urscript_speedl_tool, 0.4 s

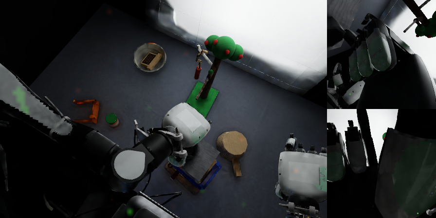R 317 543 70, 3 88 47, -18 47 -86, 89, tips 30 129 74, 31 14 82, 22 75 8, 38 73 -4, 53 71 -16. L 65 553 111, 40 86 -33, 63 1 78, 49, tips 26 -110 80, 25 -35 83, 19 -74 16, 36 -73 4, 52 -73 -8. Camera 740, 0 93 37, 100 0 0

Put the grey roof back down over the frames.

speedl(in_tool([0.000, 0.000, 0.000, 0.00, 0.00, 0.00]), a=5) # right
rq_move(0) # right
set_thumb([0.000, 0.000, 0.000]) # right
set_index([0.000, 0.000, 0.000]) # right
set_middle([0.000, 0.000, 0.000]) # right
set_ring([0.000, 0.000, 0.000]) # right
set_little([0.000, 0.000, 0.000]) # right
speedl(in_tool([-0.020, 0.004, 0.032, 0.00, -0.01, 0.03]), a=5) # left
rq_move(169) # left
set_thumb([0.000, 0.000, 0.000]) # left
set_index([0.000, 0.000, 0.000]) # left
set_middle([0.000, 0.000, 0.000]) # left
set_ring([0.000, 0.000, 0.000]) # left
set_little([0.000, 0.000, 0.000]) # left
